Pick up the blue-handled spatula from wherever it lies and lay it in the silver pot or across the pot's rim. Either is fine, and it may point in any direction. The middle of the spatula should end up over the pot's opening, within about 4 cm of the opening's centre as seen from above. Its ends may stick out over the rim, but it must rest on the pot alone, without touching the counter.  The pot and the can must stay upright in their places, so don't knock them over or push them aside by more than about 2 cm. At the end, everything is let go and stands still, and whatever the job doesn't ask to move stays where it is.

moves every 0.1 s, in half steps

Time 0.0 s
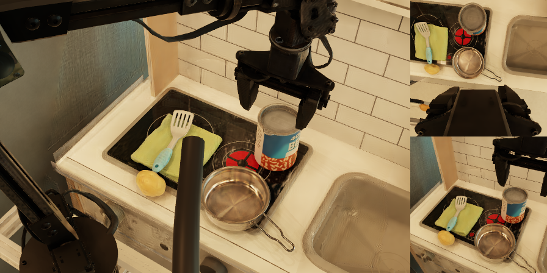C547 R518597350499599514410493543050

R481516514
R462530526498500498500
R449542535496498498493
R447542535494496499493
R451540531494496499500
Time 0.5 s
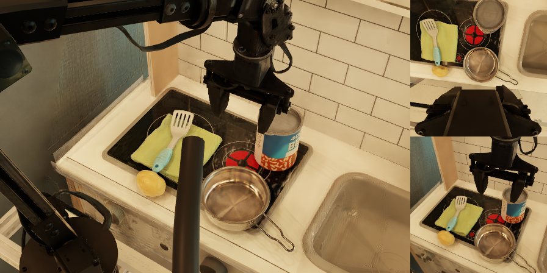C547 R509606356497599510410493543044

R453540533496496496500
R453544533496496496500
R453544531494494499500
R455546529494494499494
R455550530494496499494
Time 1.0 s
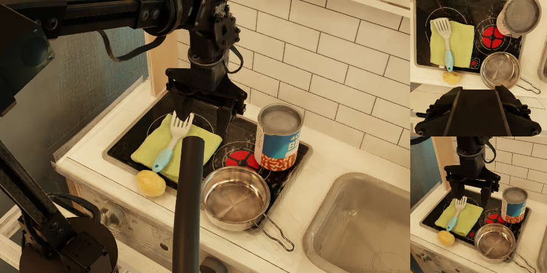C547 R498615364500600507409497541040

R455552529492496499500
R456556526492496499500
R458558526494496499500
R458556524494496499500
R466552519494496499493
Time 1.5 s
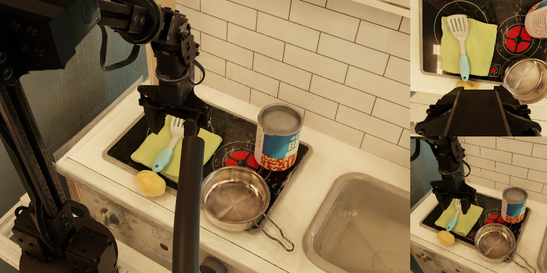C547 R488628371500600502408499540037

R475546514496496500493
R481540510
R485532508
R488522505
R492520505
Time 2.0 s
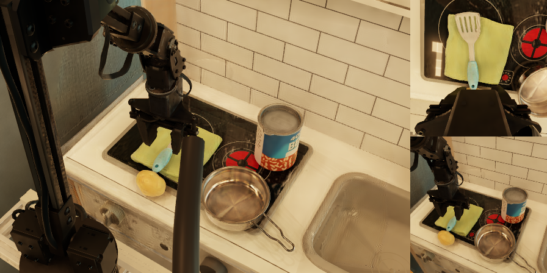C547 R484636373500600500408500538032

R494518503
R494518503
R494518501
R494518503
R494518501
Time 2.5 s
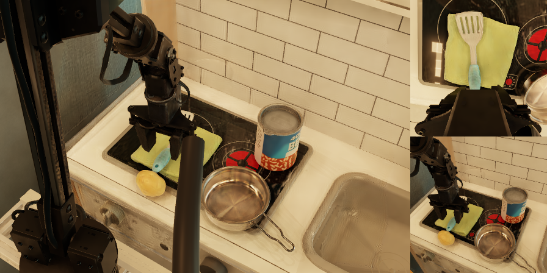C547 R484640374500600500408500538032

R496512502
R496506500
R496504500
hold
hold
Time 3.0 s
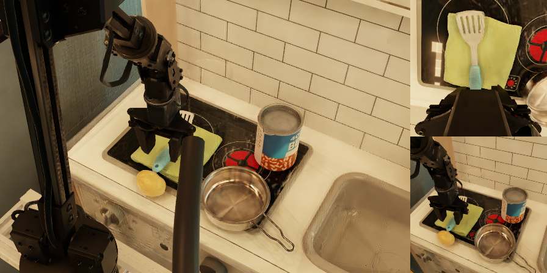C547 R483641374500600500408500538032

hold
hold
hold
hold
R500506500
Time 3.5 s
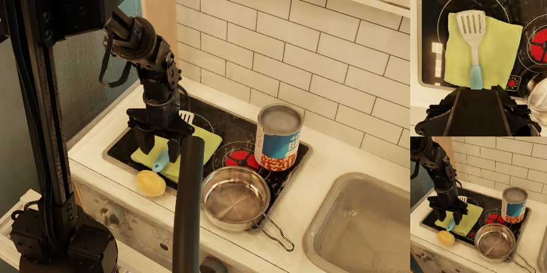C547 R483641374500600500408500539032

R500512498
R500512496
R500512496
R500514498
R500512498
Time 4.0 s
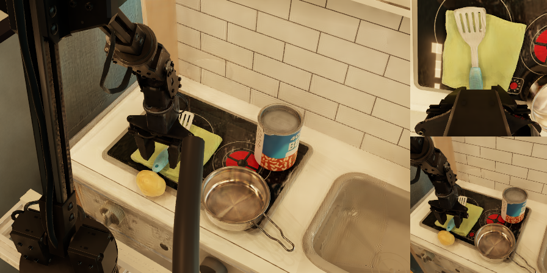C547 R483644374500600500408500539032

R500512498
R502514500
R502512498
R500512498
R500514498
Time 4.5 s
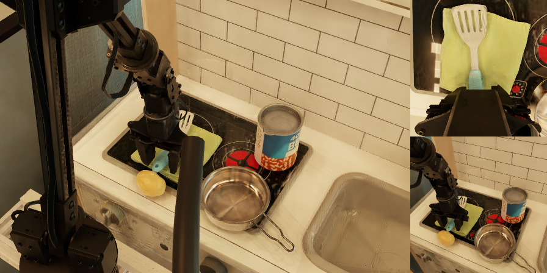C547 R483647374500600500408500539032

R500514498
R500512498
R502514498
R502514498
R500500500
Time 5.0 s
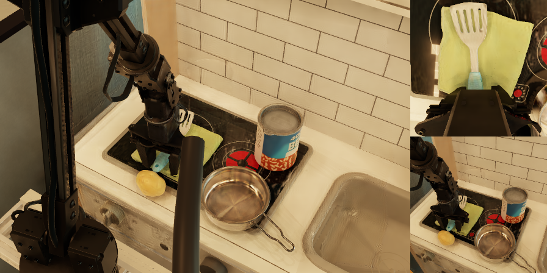C547 R483649374501600501408500539032

R500500500500500500500
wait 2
R500496498
R500490500
R500492500500500500468
R500496500500500500468
R500498500500500500480
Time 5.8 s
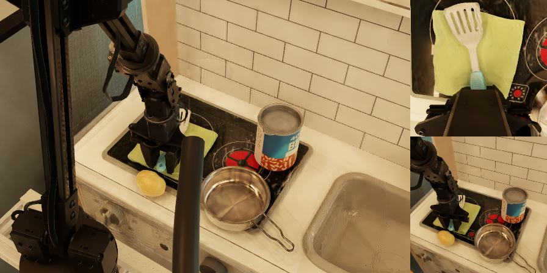C547 R483649374501600502408500539020

R500496498500500500481
R500496500500500500481
hold
hold
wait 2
R504482498
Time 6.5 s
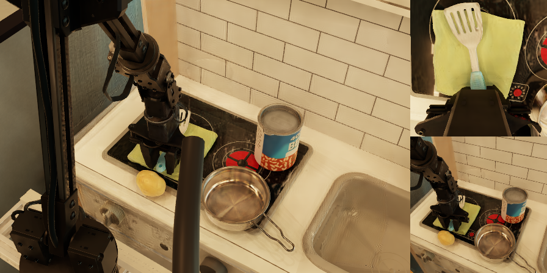C547 R483648374500600500408500539020

R506464497
R523444484500492500490
R541434470498486500490
R556450458498486500490
R560470454498486500490
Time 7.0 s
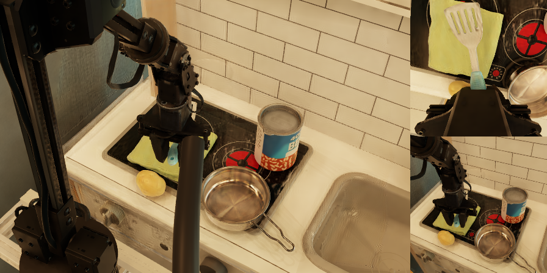C547 R489637367498600496404499528020

R554482453496486498490
R553490449496486498490
R555498444496484500490
R553502447494488501490
R546510455496494498490
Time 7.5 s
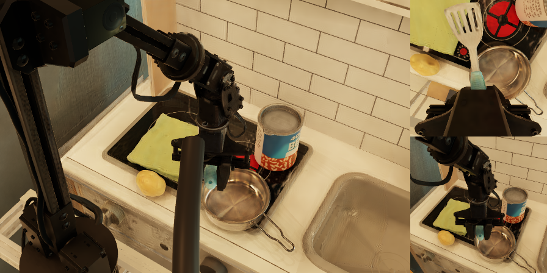C547 R501636355498600492401500515020

R537516464
R529516469
R526514473500498500490
R518512480
R515514489
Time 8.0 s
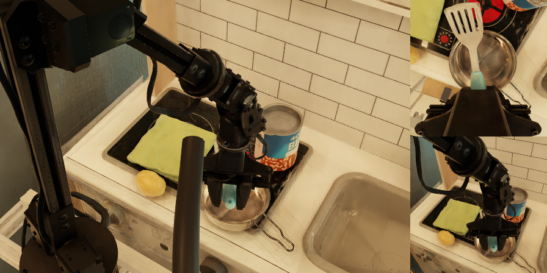C547 R507638350498600492401500514019

R511516493
R509518491
R509516493
R509516491
R507516491
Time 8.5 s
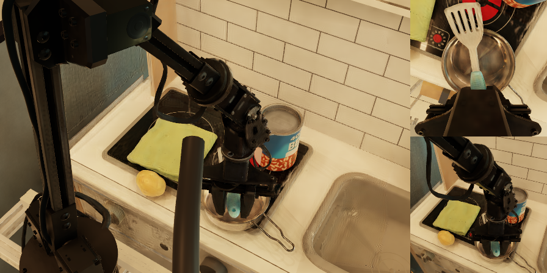C547 R508642349499600492401500514019

R505510493
R506506495
R506504497
R506504497
R504502496
R504504496
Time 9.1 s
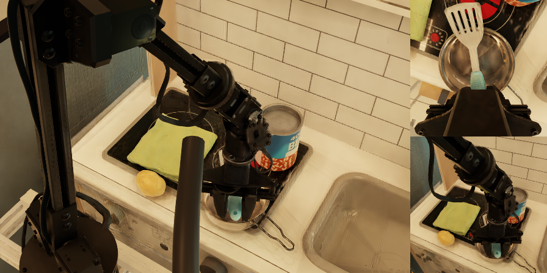C547 R508642348499600493401500514019

R504502498
hold
hold
hold
hold
hold
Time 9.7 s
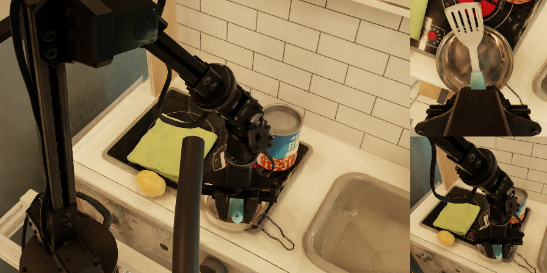C547 R509643348499600492401500514019

hold
hold
R498500502500500500514
R500500502500500498509
R500500500500500500507
hold
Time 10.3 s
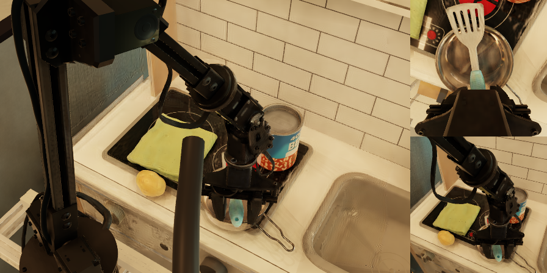C547 R509643348499600492401500513028

hold
hold
R498482500
R496466498
R489448493504500500521
R487432489510500497521
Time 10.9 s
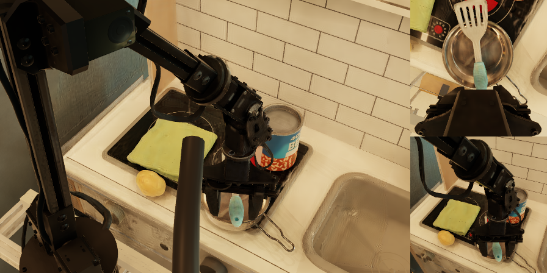C547 R508637346499600492401500512042

R479430486514500497512
R476434482514502497500
R485460487510502497500
R495484494506502497500
R498496498
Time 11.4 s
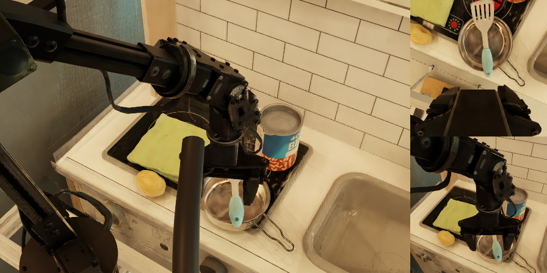C547 R504627344501600498401501512049

hold
hold
hold
hold
hold
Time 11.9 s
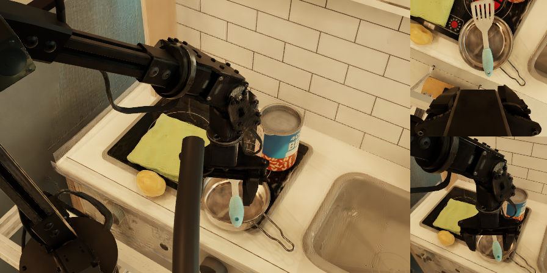C547 R504627344501600499401501512049

hold
hold
hold
hold
hold
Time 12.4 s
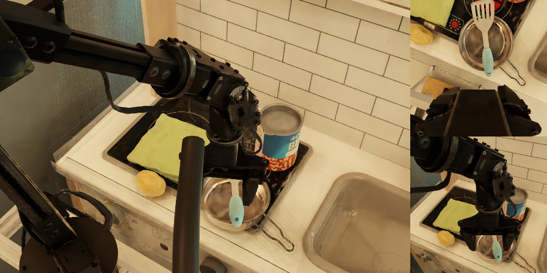C547 R504627344500600499401501512049

hold
hold
hold
hold
hold
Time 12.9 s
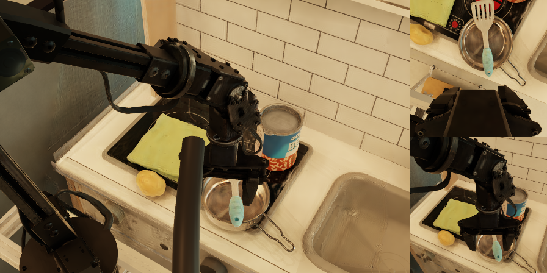C547 R504627344500600499401501512049

done
